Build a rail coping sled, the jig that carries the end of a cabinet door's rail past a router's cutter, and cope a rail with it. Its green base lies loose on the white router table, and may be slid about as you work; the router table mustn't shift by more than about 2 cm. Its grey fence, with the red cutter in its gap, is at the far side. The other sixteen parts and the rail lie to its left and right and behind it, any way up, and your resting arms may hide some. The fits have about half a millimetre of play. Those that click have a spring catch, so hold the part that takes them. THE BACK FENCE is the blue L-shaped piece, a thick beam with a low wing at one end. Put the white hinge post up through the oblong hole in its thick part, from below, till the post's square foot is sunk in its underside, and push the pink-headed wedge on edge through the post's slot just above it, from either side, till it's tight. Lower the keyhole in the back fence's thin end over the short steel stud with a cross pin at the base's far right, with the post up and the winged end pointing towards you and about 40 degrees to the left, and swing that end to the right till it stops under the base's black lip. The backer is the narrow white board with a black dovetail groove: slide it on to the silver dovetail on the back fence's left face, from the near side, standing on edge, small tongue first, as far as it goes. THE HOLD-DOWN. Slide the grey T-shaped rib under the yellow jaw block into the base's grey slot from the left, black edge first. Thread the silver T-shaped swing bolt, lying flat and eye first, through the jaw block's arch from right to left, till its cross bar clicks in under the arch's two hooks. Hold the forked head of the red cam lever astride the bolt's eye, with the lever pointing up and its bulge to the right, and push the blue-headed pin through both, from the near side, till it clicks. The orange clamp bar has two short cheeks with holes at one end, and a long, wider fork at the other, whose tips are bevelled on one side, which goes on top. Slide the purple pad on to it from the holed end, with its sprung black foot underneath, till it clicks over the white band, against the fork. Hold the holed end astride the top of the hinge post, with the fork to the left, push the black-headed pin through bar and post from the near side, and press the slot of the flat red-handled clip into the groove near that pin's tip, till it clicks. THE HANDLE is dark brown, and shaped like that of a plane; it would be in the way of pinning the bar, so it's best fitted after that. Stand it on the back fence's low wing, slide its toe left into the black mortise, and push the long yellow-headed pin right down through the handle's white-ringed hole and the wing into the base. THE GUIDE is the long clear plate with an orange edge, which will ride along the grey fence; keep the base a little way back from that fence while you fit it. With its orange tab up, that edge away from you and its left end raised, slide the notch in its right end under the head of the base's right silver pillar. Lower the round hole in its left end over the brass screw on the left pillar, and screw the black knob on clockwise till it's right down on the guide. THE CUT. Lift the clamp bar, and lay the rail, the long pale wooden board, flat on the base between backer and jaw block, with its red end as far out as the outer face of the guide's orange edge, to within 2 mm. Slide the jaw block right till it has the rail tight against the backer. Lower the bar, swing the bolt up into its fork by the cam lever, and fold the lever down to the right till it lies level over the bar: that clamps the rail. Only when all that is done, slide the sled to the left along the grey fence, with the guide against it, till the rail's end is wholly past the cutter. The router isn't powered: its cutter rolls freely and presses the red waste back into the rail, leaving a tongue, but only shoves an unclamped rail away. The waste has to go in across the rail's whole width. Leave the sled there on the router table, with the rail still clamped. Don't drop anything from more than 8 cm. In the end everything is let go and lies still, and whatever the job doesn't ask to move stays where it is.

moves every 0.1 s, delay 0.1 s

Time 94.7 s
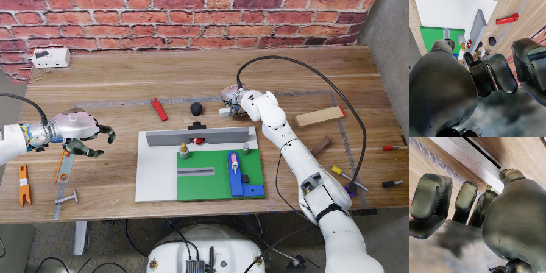C561 R526774431475597498516502401016e575702316 L430717363539592493554483582027e377666263

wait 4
R501493499
R501486499
R500480502
R499478503
R500477502
